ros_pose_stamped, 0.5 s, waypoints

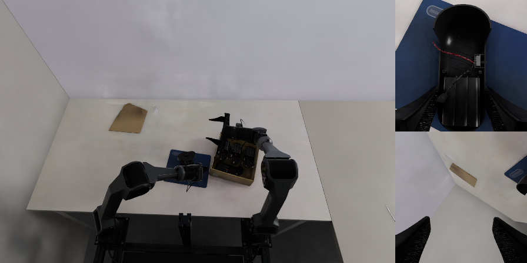R 406 -103 190, 38 85 -36, -82 13 -55, 78. L 260 -7 29, 40 13 -91, 28 -96 -2, 57. Camera -166 -36 1053, 54 -1 -84, 2 -100 2
right_pose: {position: {x: 0.4061, y: -0.1033, z: 0.1902}, orientation: {x: -0.644, y: 0.516, z: 0.144, w: 0.545}}
right_gripper: {position: 0.0781}
left_pose: {position: {x: 0.2602, y: -0.0069, z: 0.0290}, orientation: {x: -0.967, y: -0.134, z: -0.212, w: 0.040}}
left_gripper: {position: 0.0566}

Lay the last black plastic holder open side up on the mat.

right_pose: {position: {x: 0.4063, y: -0.1033, z: 0.1905}, orientation: {x: -0.645, y: 0.516, z: 0.144, w: 0.545}}
right_gripper: {position: 0.0789}
left_pose: {position: {x: 0.2644, y: -0.0087, z: 0.0268}, orientation: {x: -0.967, y: -0.127, z: -0.219, w: 0.036}}
left_gripper: {position: 0.0396}
